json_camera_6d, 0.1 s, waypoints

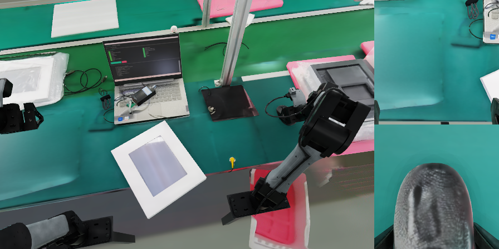R 436 -39 934, -13 8 99, 97 -22 14, 61. L -450 -8 580, -10 1 99, 98 -17 10, 98. Camera 817, 0 -49 -87
{"right": {"position": [0.436, -0.039, 0.934], "rotation": [-0.226, -0.973, 0.052, 0.966, -0.217, 0.143], "gripper": 0.061}, "left": {"position": [-0.450, -0.008, 0.580], "rotation": [-0.172, -0.985, -0.005, 0.980, -0.172, 0.101], "gripper": 0.098}}

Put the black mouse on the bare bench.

{"right": {"position": [0.436, -0.038, 0.934], "rotation": [-0.233, -0.971, 0.058, 0.964, -0.223, 0.145], "gripper": 0.094}, "left": {"position": [-0.450, -0.009, 0.580], "rotation": [-0.172, -0.985, -0.005, 0.980, -0.172, 0.101], "gripper": 0.098}}
